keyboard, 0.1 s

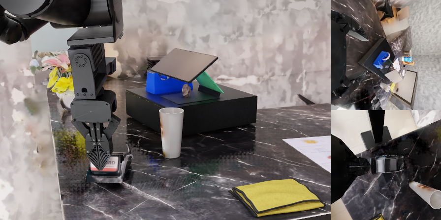R -140 336 820, 3 98 19, 99 -1 -11, 0. L -177 142 1548, 76 58 -28, -32 -2 -95, 103. Camera 416, 0 26 97, 100 1 0

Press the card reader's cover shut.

R> d1 r4 w6
